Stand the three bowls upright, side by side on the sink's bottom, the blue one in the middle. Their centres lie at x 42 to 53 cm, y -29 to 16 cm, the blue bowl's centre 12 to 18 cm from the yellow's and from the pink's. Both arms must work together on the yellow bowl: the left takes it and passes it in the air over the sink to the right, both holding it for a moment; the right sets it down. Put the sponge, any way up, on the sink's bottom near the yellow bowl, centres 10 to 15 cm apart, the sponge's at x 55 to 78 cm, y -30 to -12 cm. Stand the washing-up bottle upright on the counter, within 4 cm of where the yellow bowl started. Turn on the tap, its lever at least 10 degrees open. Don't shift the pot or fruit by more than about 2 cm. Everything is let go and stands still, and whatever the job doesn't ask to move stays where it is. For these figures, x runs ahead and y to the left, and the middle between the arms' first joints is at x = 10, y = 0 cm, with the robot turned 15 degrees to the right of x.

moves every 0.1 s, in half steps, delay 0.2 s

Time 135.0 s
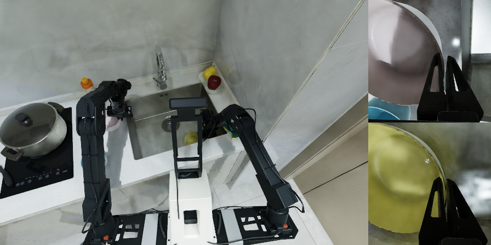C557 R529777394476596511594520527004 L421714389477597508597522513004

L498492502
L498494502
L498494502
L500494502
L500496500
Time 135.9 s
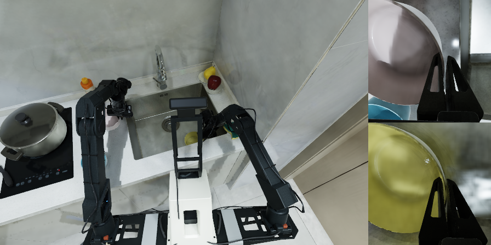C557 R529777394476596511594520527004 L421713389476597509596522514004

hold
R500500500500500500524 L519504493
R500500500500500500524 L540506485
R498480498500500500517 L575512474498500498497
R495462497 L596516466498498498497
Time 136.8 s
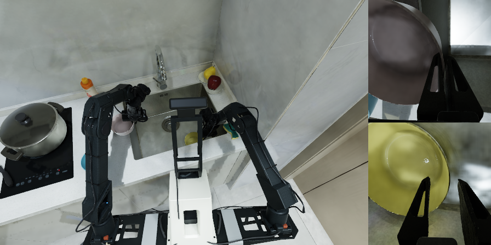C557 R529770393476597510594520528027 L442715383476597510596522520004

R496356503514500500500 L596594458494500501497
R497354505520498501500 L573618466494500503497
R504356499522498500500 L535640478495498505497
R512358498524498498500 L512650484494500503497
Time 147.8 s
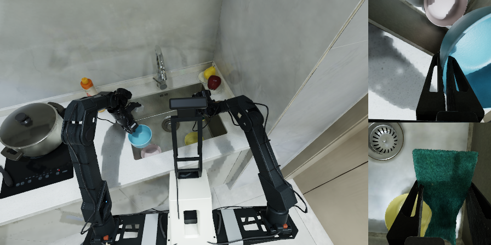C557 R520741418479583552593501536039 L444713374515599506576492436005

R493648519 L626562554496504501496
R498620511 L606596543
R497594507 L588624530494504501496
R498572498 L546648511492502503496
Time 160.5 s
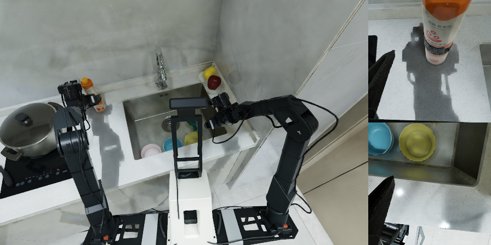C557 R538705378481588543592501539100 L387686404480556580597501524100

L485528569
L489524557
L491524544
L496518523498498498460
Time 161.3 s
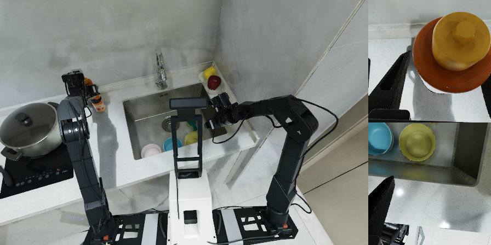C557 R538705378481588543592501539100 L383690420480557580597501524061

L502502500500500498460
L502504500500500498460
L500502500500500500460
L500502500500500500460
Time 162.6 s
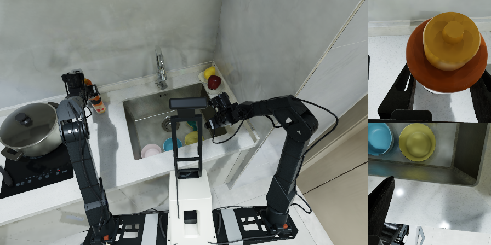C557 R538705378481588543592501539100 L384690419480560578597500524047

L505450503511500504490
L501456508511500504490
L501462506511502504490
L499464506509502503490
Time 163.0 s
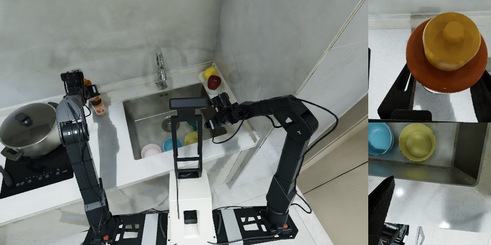C557 R538705378481588543592501539100 L385688416481562576597500524047

L499466506509500503490
L501470506509500503490
L500480502
L500492500
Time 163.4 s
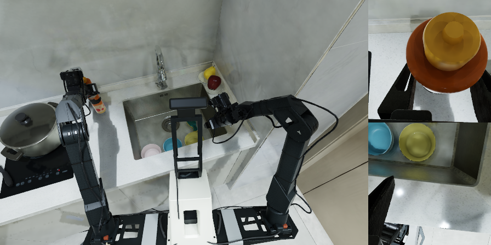C557 R538705378481588543592501539100 L386685417481559578597500524047

hold
L498504498
hold
hold
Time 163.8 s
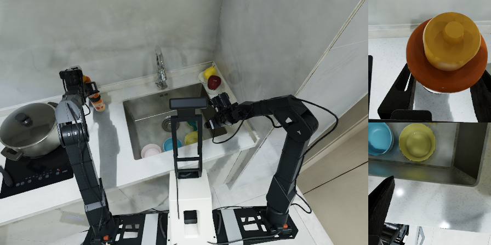C557 R538705378481588543592501539100 L386683417480558579597500524047

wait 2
L510502484
L519502467498498502490
L539498439
L554488422
L564482406504506499490
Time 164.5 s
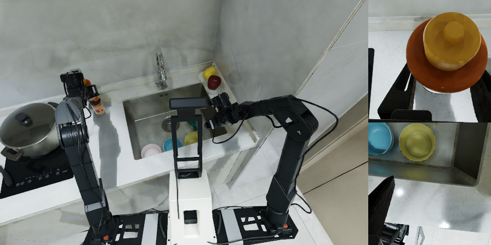C557 R538705378481588543592501539100 L387685412479559578597501526047

L564480398504508499490
L566480396504508501490
L566482396504508501490
L568482396504512501490
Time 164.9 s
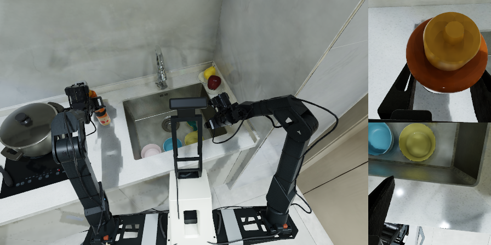C557 R538705378481588543592501539100 L398686395481559578597500523047

L566484396504514501490
L564484396504518501490
L564486396504520499490
L561488403504522499490
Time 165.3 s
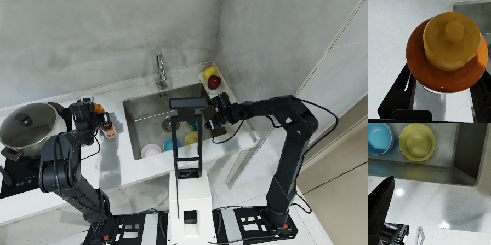C557 R538705378481588543592501539100 L410685375487559579599501516047

L558490407502526500490
L543496430502522500490
L530504450504518499490
L518516471502512500490
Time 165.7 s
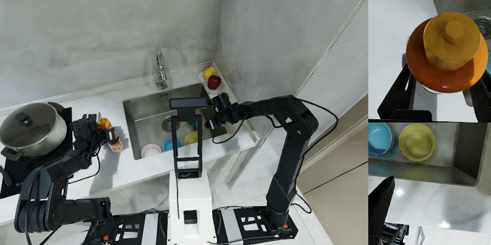C557 R538705378481588543592501539100 L421685357498559581600501502047

L513526480500508500490
L507530491
L506532497
L502524500
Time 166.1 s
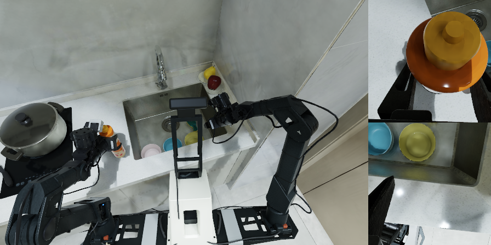C557 R538705378481588543592501539100 L424688351504558582600500495047

L502516500
L502508500
L502506500
L502506500
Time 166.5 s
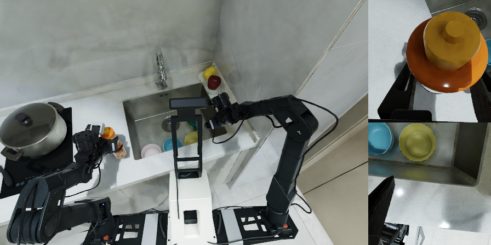C557 R538705378481588543592500539100 L424690351504557582600500495047

L502506500
L502506500
L502506500
L502506498
L502504498
L502504498
L502504498
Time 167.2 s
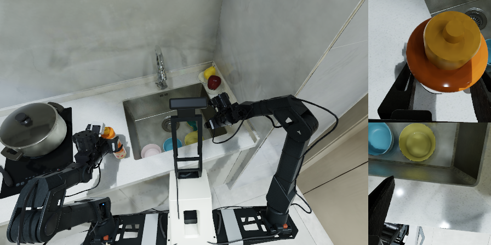C557 R538705378481588543592500539100 L424690352504557582600501494047

hold
hold
hold
hold
L500502500500498500540
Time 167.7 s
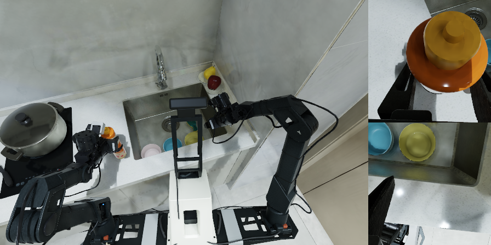C557 R538705378481588543592500539100 L424690352504557582600501494047

L500502500500498500540
L500500500500500500540
L498500500500498500528
L498500500500498500513
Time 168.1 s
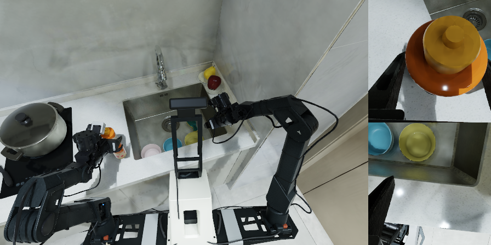C557 R538705378481588543592500539100 L425690352504557582600501494080

L500500500500500500505
hold
hold
hold
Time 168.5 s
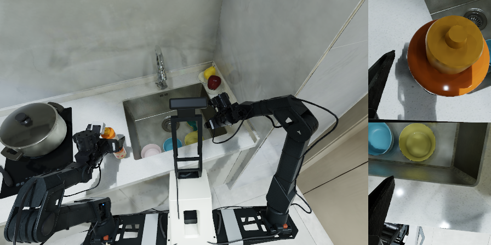C557 R538705378481588543592500539100 L425690352504557582600501495100

L497494484498500500500
L497490468496500501500
L496476448496500501500
L495462434496500501500
L495456430498498500500
L495454432500498500500
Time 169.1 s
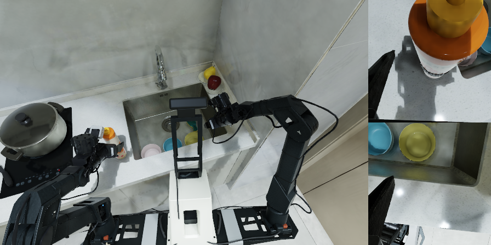C557 R538705378481588543592500539100 L424691344504563577600501494100

L494464448500498502500
L496470462
L499482482
L501490494
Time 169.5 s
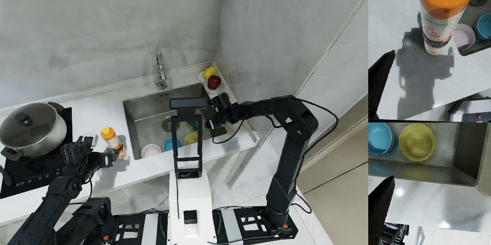C557 R538705378481588543592500539100 L423685332503566575600501495100

L500494500
hold
hold
hold
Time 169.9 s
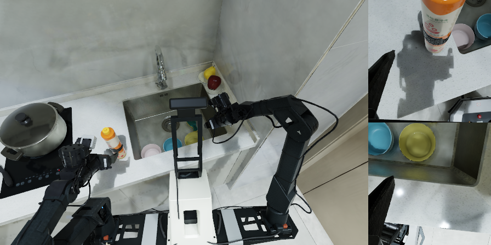C557 R538705378481588543592501539100 L423684330503565576600501495100

hold
hold
hold
hold
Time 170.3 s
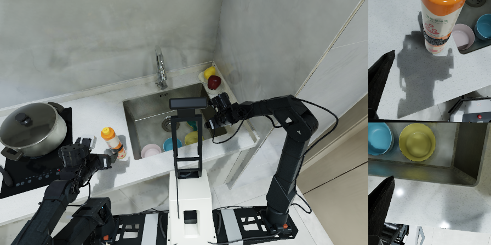C557 R538705378481588543592501539100 L423683330503565576600501495100

hold
hold
hold
hold
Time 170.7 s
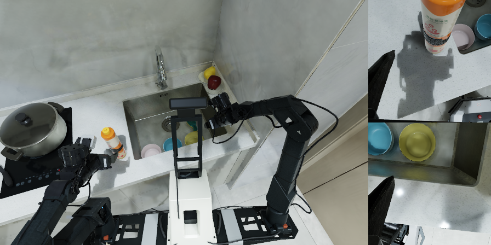C557 R538705378481588543592501539100 L423683330503565576600501495100

hold
hold
hold
hold
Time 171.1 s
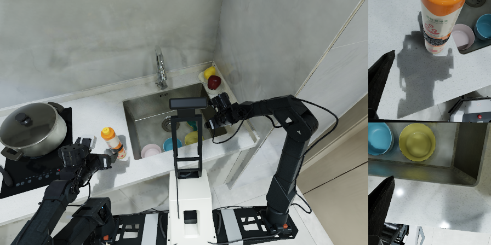C557 R538705378481588543592501539100 L423683330503565576600501495100

done
